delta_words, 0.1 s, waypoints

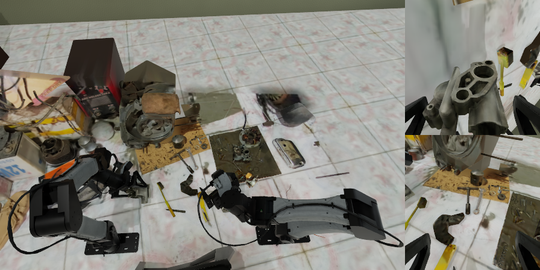R 21 785 322, -55 40 74, 78 -7 62, 97. L -297 880 331, 59 81 -6, 80 -57 16, 97. Camera 929, -2 82 57, 100 2 0

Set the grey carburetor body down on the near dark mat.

R right 0 open 1 L right 6 up 2 near 3 tipnear 1 tipright 2 open 1
